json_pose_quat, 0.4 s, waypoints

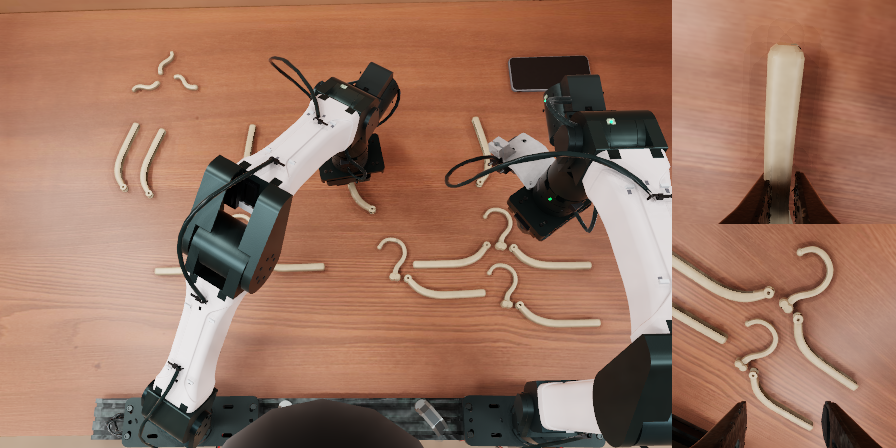R 269 -245 170, 0 0 -100, 57 -82 0, 38. L 396 11 25, 1 -1 -100, 16 -99 1, 11. Camera 13 11 930, 31 3 -95, 0 -100 -3
{"right": {"position": [0.269, -0.245, 0.170], "rotation": [0.001, -0.954, -0.300, 0.001], "gripper": 0.038}, "left": {"position": [0.396, 0.011, 0.025], "rotation": [0.007, 0.997, 0.080, 0.006], "gripper": 0.011}}

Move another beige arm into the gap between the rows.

{"right": {"gripper": 0.039}, "left": {"position": [0.392, 0.009, 0.015], "rotation": [0.004, 0.997, 0.079, -0.003], "gripper": 0.000}}
